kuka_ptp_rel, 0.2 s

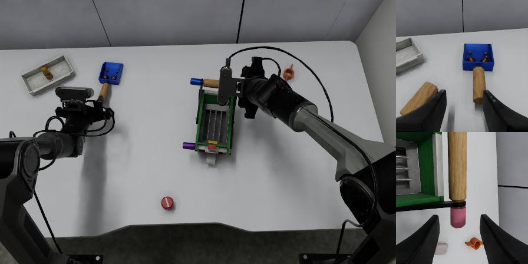R joints 26 108 -75 -24 28 -43, 448 -115 138, 57 16 -81, 82 -11 55, 46. L joints 4 117 -45 3 -37 5, 463 310 50, 86 -4 -51, -6 -100 -2, 44. Camera 9 2 853, 40 0 -92, -1 -100 -1

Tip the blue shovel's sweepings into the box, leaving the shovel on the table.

R: GRIP(46.5)
L: PTP_REL {A1 0.09, A2 -0.01, A3 -0.04, A4 1.72, A5 0.04, A6 -1.15}
L: GRIP(44.3)
